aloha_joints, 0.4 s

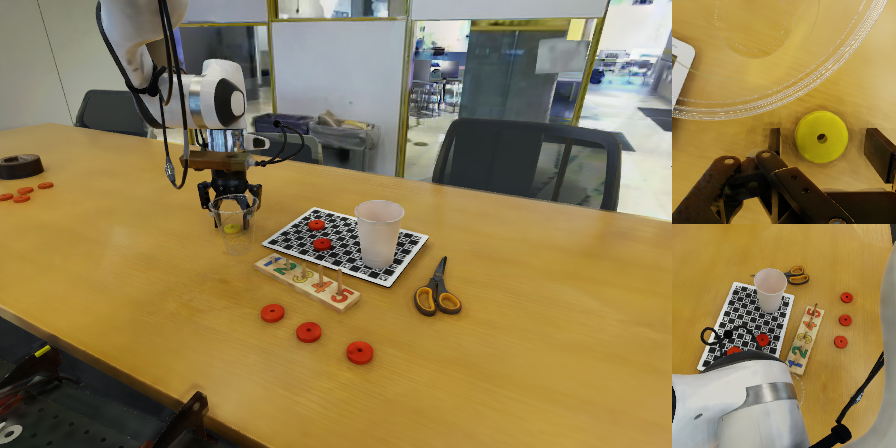R joints 10 51 5 -86 -6 129 3, 645 167 12, -14 -4 -99, -26 96 0, 64. Camera -3 -359 407, 83 34 -44, 38 -92 0
[0.174, 0.884, 0.090, -1.508, -0.110, 2.257, 0.045, 0.73]

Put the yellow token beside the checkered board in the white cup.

[0.174, 0.882, 0.090, -1.508, -0.110, 2.255, 0.045, 0.68]
